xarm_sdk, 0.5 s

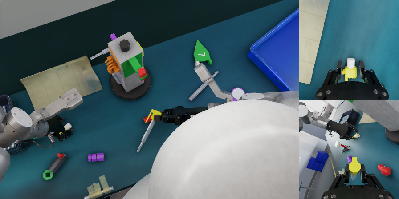R 270 -20 100, 35 92 -18, 44 -33 -83, 21. L 361 248 31, 10 -31 -95, -96 -29 -1, 35. Camera 86 84 1034, 25 -10 -96, -37 -93 0
right.set_servo_cartesian([269.8, -20.4, 100.2, -102.3, -31.6, -14.2])
right.set_gripper_position(260)
left.set_servo_cartesian([360.7, 247.8, 31.1, -179.6, -19.0, -73.5])
left.set_gripper_position(425)

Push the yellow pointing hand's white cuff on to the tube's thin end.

right.set_servo_cartesian([269.7, -20.3, 100.3, -102.3, -31.6, -14.1])
right.set_gripper_position(0)
left.set_servo_cartesian([360.6, 244.1, 16.4, -179.9, -19.1, -73.5])
left.set_gripper_position(377)
